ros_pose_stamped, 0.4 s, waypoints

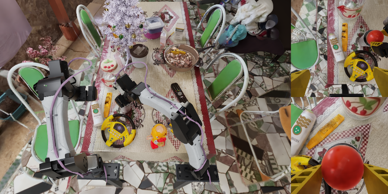R 359 135 143, 38 41 -83, 73 -68 0, 59. L 269 296 311, 46 -1 -89, 3 -100 2, 94. Camera -138 -4 945, 53 2 -85, 2 -100 -1
right_pose: {position: {x: 0.3587, y: 0.1355, z: 0.1431}, orientation: {x: -0.878, y: -0.380, z: -0.268, w: 0.115}}
right_gripper: {position: 0.0591}
left_pose: {position: {x: 0.2695, y: 0.2959, z: 0.3109}, orientation: {x: 0.971, y: 0.015, z: 0.239, w: 0.008}}
left_gripper: {position: 0.0944}

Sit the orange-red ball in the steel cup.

right_pose: {position: {x: 0.3604, y: 0.1378, z: 0.1232}, orientation: {x: -0.878, y: -0.380, z: -0.267, w: 0.117}}
right_gripper: {position: 0.0562}
left_pose: {position: {x: 0.2695, y: 0.2959, z: 0.3110}, orientation: {x: 0.971, y: 0.015, z: 0.239, w: 0.008}}
